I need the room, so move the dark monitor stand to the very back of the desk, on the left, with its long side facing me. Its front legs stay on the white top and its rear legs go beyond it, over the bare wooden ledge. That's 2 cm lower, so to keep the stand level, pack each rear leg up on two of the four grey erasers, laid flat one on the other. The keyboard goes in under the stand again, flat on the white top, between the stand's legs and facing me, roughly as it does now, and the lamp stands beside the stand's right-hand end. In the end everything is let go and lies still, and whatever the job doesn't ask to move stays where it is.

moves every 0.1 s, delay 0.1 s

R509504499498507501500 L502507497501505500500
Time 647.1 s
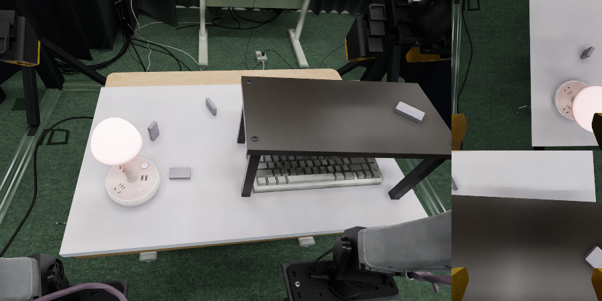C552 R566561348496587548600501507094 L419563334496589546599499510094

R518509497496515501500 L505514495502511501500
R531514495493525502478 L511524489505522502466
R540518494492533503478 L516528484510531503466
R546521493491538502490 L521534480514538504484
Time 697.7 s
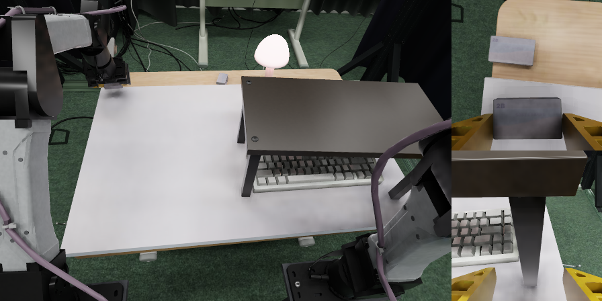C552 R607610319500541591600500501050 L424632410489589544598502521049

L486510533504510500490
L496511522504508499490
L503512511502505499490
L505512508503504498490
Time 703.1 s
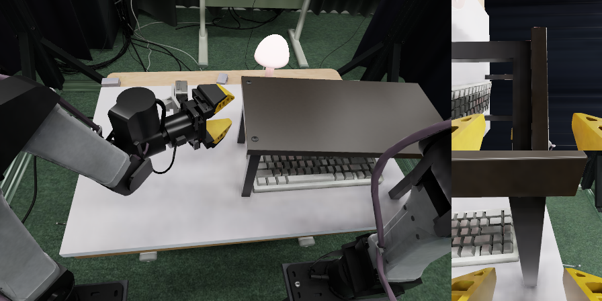C552 R607610319500541591600500501050 L508595348586502552501400501065

L500498498
L500498499
L500497499
L500497499
L500497499
L500497500
L500497500
L500497500
L500497500
L500497500
L500498500
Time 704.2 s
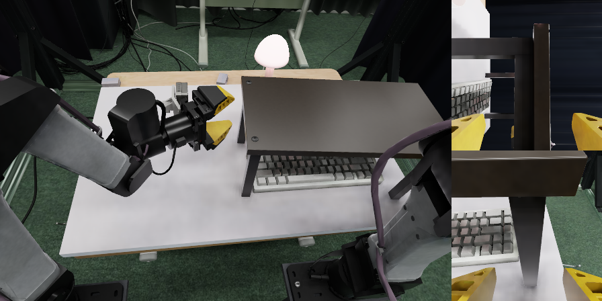C552 R607610319500541591600500501050 L508595348586502551501400502065

hold
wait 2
R499499510 L507499505
R499499519 L514499509
R494500527501501504500 L523499516
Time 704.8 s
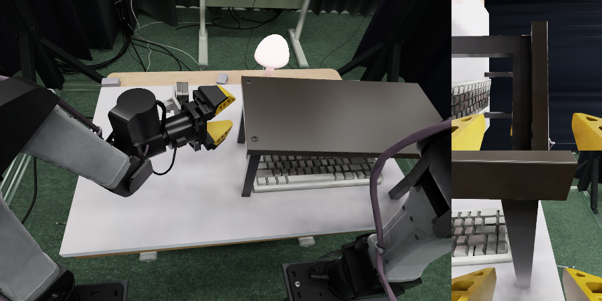C552 R609609320502541591600493501050 L509594347586501550501400501065

R491503529500502510500 L528500524
R490505519499503514500 L529506527498497501500
R492507508498504515500 L527507528498496501500
R495507501498504510500 L517506522499496501500
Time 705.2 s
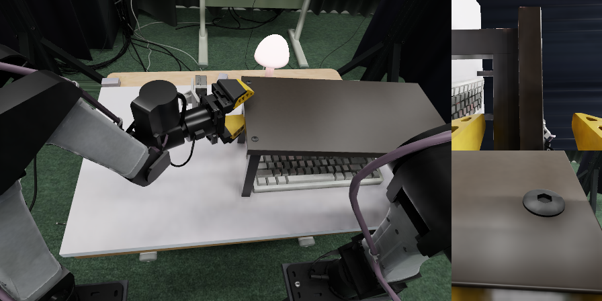C552 R609608328501539592600493502050 L518593351588500548500400500065

R496506500498502506500 L508507517498496501500
R495505500498501504500 L502507513498496501500
R496505500498500503500 L502507512498496501500
R496504500 L502508511498497501500
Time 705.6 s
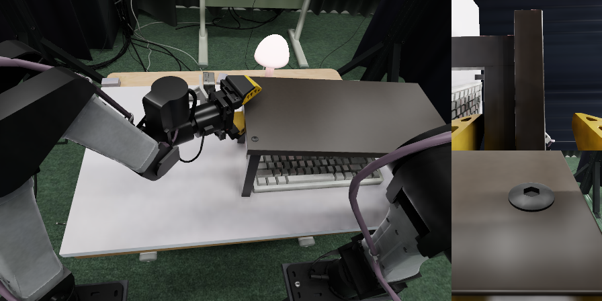C552 R608609328501540592600498500050 L521592353588500548500400500065

R497503500 L502508511498497501500
R498502500 L501507508
L500503505
L500501503
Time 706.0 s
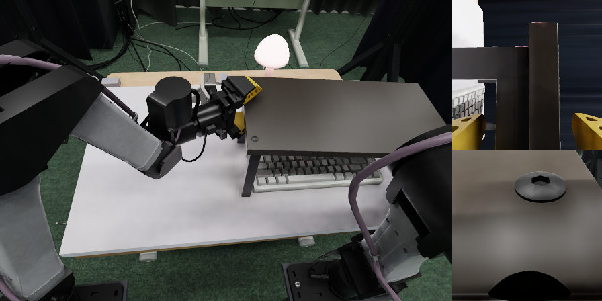C552 R608610328500541591600500500050 L522594355587501550501400501065

hold
hold
hold
hold
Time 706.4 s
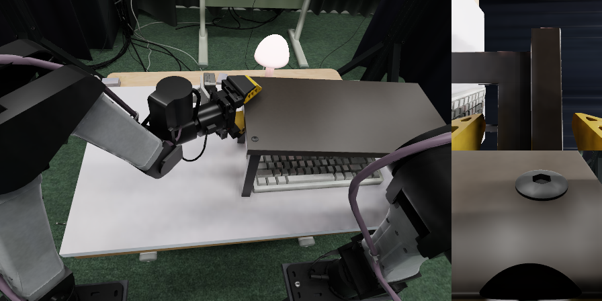C552 R607610328500541591600500500050 L522595356586501551501400502065

hold
R500500500500500499460 L500499500500500500460
R500500500500500499460 L500499500500500500460
R500500500500500500472 L500499500500500500460
R500500500500501501480 L500500500500500500466
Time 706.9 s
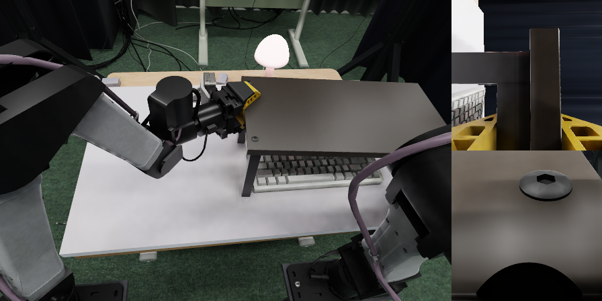C552 R607610328500541591600499500020 L522594356586501551501400501035

R500500500500501501480 L500500500500500500466
R500500500500501501480 L500500500500500500466
R500488505504501501490 L500485502504500500490
R500478509508500501490 L499471504508500500490
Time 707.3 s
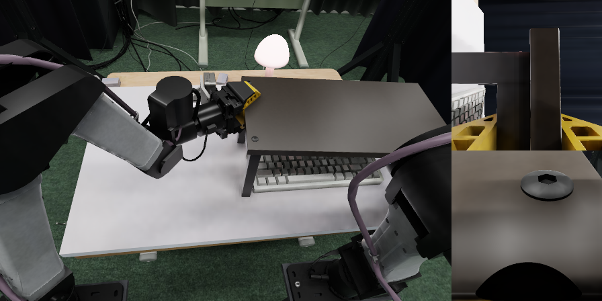C552 R607610328500541591600499500020 L522594356586501551501400501035

R499463513508500502490 L499456507508500500490
R499448516508499502490 L499442508508501499490
R498434514509499500490 L496430504508501498490
R500421512511498498490 L495421498509501496490
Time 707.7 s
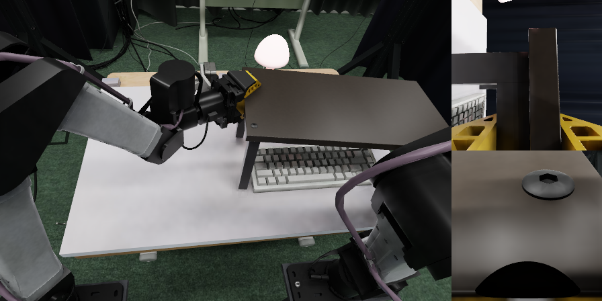C552 R606608330501545589600502498020 L521591360585507552505400504035

R490419514514497497490 L483422495512502494490
R480419518516496495490 L472425494514502493490
R463431520516495496490 L457436495514502494490
R451443521515495497490 L445447495513502495490
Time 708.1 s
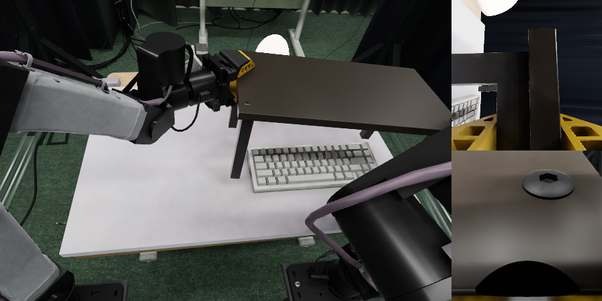C552 R600599332501547588600503498021 L516581362584509554506400507035

R443455520514495498490 L438457494513502495490
R440467517511496499490 L435467493511502497490
R441471517510497500490 L437471492510502497490
R441470517510497500490 L436468492511502497490
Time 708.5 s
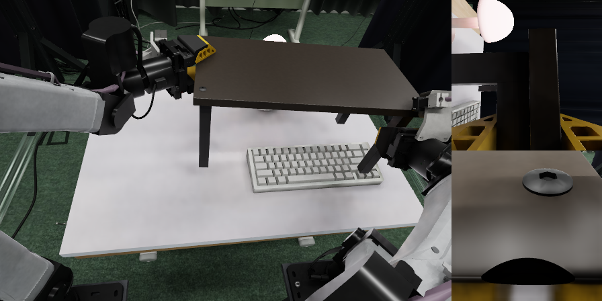C552 R581594338498544590600501501020 L496578366583506556504400506035

R441468517511497501490 L436465492512502498490
R441466517512498501490 L436462493513502498490
R441466517512498501490 L437460493513502498490
R442467517511498501490 L437461493513502499490
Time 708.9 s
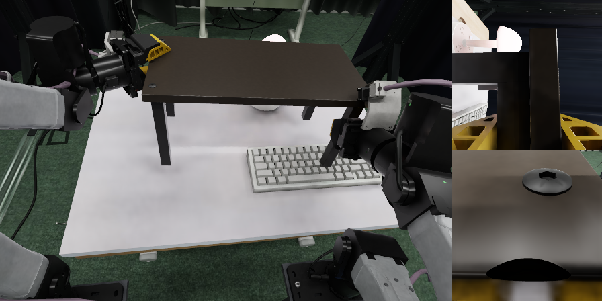C552 R560594343495545589600500505020 L474579368582506558502400507035

R442468517511499502490 L437465495511502499490
R442470517510499502490 L438467497510502500490
R446470521509500502490 L442467504509503500490
R448467525509500503490 L445463510509503500490
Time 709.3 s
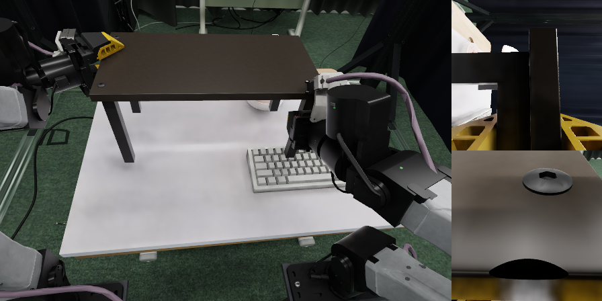C552 R537595348492543590600499510020 L450581369579503561500400505034

R453466534509500503490 L450461519509503501490
R457470539507500503490 L455462524508503501490
R463474547506500503490 L461465534507503501490
R467477553505500503490 L466468540507503501490
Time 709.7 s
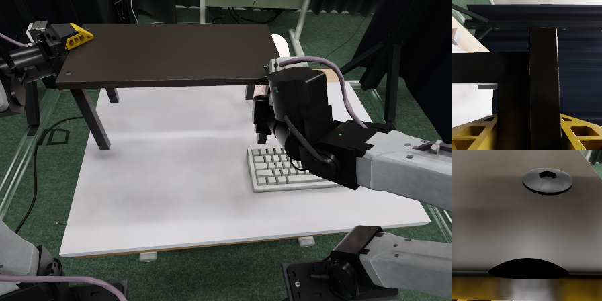C552 R525595357492542591599497510020 L437581378579501561499400503035

R471479560505500503490 L470469546507502502490
R473479564505498503490 L472468549506502502490
R476478559506498504490 L475465543507501503490
R479476551506498504490 L478463535508501503490
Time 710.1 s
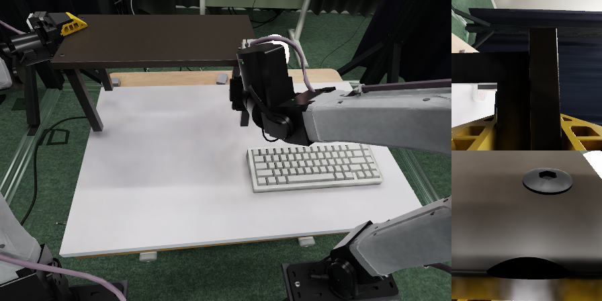C552 R515598374493544590600497509020 L428585396580502560498400506035

R486476534506498504490 L485464518508501502490
R491477523506498504490 L490466506508501502490
R494475515507498504490 L493462499508501502490
R494471514507498504490 L494457497509501503490
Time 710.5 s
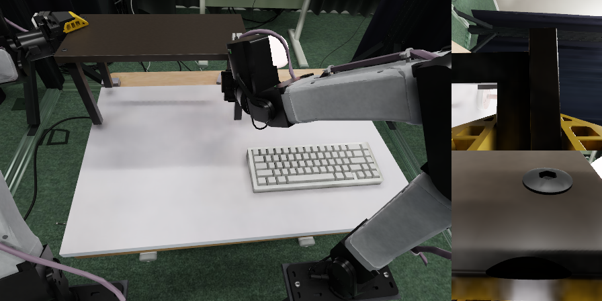C552 R513601381494546589600496509020 L425589404580503560498400508035

R495469514508498505490 L494454497509501503490
R495468514508498505490 L494453497510501503490
R495468514508498505490 L494453497510501503490
R495469514508498505490 L494453497509501503490
R495471512507498504490 L494458496508501503490
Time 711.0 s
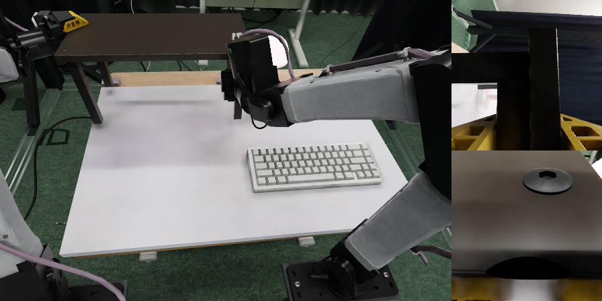C552 R513600382494545589600496509020 L425588404580502560498400507035

R495475510506498504490 L494463494507501503490
R495475510506498504490 L494464494507501503490
R495475510506498504490 L494463494507501502490
R495474510506498504490 L494463494508501502490
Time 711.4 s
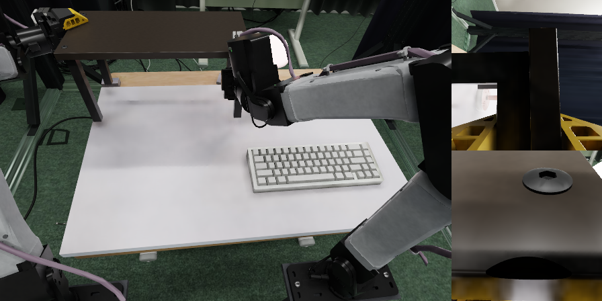C552 R513600382493545589600497509020 L425587405580502560498400506035

R495474509506498504490 L494463494507501502490
R495477508505498504490 L495467493506501502490
R496483505504498503490 L496473492505501502490
R496485504503499503490 L496476492505501502490
